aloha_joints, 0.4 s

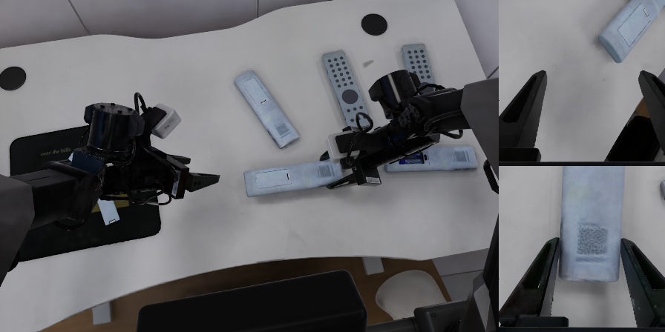R joints 7 120 -60 19 38 -83, 313 -184 51, -2 64 -77, 100 3 0, 49. L joints -28 115 -58 -7 -31 -1, 334 51 110, 17 -71 -68, -63 -61 48, 75. Camera 102 -1 778, 32 -5 -95, -15 -99 0
[-0.492, 2.008, -1.014, -0.124, -0.536, -0.017, 0.81, 0.119, 2.091, -1.040, 0.324, 0.658, -1.456, 0.54]

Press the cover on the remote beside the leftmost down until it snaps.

[-0.463, 1.977, -0.882, -0.370, -0.571, -0.359, 0.82, -0.001, 2.196, -1.275, 0.651, 0.670, -1.765, 0.38]
